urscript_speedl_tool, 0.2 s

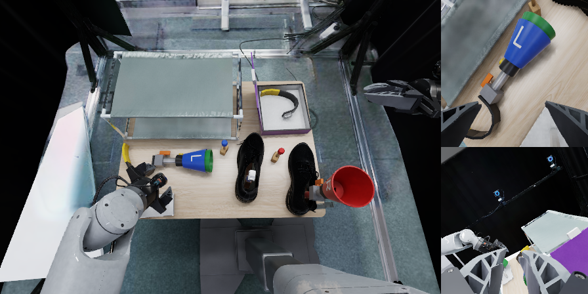R 321 381 247, -99 6 14, 15 54 83, 21. L -188 628 108, 13 87 47, 59 31 -74, 73. Camera 792, 0 95 32, 100 0 0

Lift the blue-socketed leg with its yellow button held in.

speedl(in_tool([-0.001, 0.002, 0.002, 0.00, 0.00, 0.00]), a=5) # right
rq_move(184) # right
speedl(in_tool([0.078, 0.013, 0.108, -0.22, -0.18, 0.47]), a=5) # left
rq_move(21) # left
